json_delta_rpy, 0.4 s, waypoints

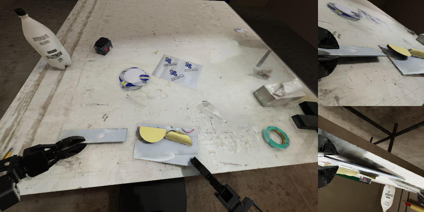R 181 -159 32, 81 53 -26, 6 37 93, 19. L 278 297 28, 50 -75 -43, -66 -2 -75, 15. Camera 161 15 520, 50 -8 -86, -6 -100 6

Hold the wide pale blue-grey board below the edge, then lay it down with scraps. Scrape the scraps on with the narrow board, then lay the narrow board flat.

{"right": {"position": {"x": -0.2, "y": -3.4, "z": 3.9}, "rotation": {"roll": -16.7, "pitch": 3.0, "yaw": -1.0}, "grip": 0.27}, "left": {"position": {"x": -4.5, "y": 1.6, "z": 2.5}, "rotation": {"roll": -0.4, "pitch": 7.9, "yaw": 0.2}, "grip": 0.17}}
